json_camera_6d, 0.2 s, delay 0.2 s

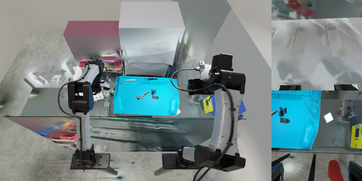R 290 -10 693, -2 8 100, 100 -3 2, 80. L -288 8 1000, -34 58 74, 29 81 -50, 38. Camera 886, 0 -54 -84
{"right": {"position": [0.290, -0.010, 0.693], "rotation": [-0.027, -0.996, 0.084, 0.999, -0.025, 0.022], "gripper": 0.080}, "left": {"position": [-0.288, 0.008, 1.000], "rotation": [0.896, -0.043, 0.443, 0.289, 0.814, -0.504], "gripper": 0.038}}

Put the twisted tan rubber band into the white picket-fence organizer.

{"right": {"position": [0.290, -0.010, 0.693], "rotation": [-0.029, -0.996, 0.082, 0.999, -0.027, 0.023], "gripper": 0.080}, "left": {"position": [-0.265, -0.047, 0.931], "rotation": [0.897, -0.088, 0.434, 0.291, 0.855, -0.428], "gripper": 0.080}}
